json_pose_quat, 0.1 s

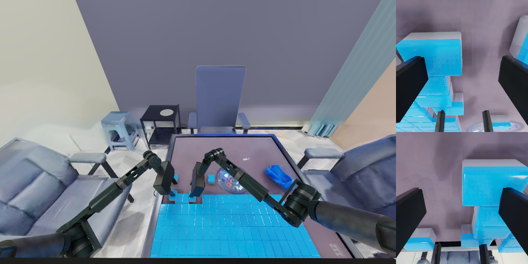R 514 37 42, 0 30 -95, -100 3 1, 64. L 520 142 42, -2 -30 -95, 100 -7 0, 65. Base. Camera 101 -2 769, 80 0 -61, 0 -100 0
{"right": {"position": [0.514, 0.037, 0.042], "rotation": [0.108, -0.688, 0.709, 0.110], "gripper": 0.064}, "left": {"position": [0.520, 0.142, 0.042], "rotation": [0.105, 0.722, 0.675, -0.111], "gripper": 0.065}, "base": [0.000, 0.000, 0.000]}

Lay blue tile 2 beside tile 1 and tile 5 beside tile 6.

{"right": {"position": [0.521, 0.036, 0.042], "rotation": [0.107, -0.689, 0.709, 0.108], "gripper": 0.063}, "left": {"position": [0.520, 0.145, 0.051], "rotation": [0.106, 0.722, 0.676, -0.106], "gripper": 0.064}}
